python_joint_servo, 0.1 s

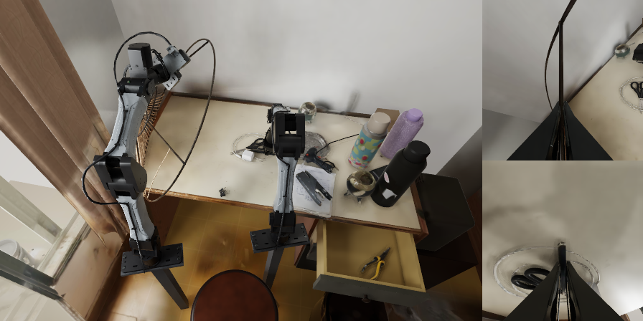R joints -11 121 87 -54 -10 103, 400 -279 14, 7 16 -98, -91 40 0, 11. L joints -14 103 120 -34 22 45, 484 46 437, 77 -58 -26, -60 -52 -61, 6. Camera -388 -13 969, 62 -11 -78, -17 -98 0
right.servo_j([-0.195, 2.110, 1.523, -0.945, -0.172, 1.797])
right.gripper.move(0.011)
left.servo_j([-0.239, 1.790, 2.097, -0.593, 0.384, 0.792])
left.gripper.move(0.006)

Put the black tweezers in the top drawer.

right.servo_j([-0.192, 2.114, 1.517, -0.950, -0.164, 1.808])
right.gripper.move(0.001)
left.servo_j([-0.234, 1.790, 2.087, -0.584, 0.399, 0.797])
left.gripper.move(0.000)
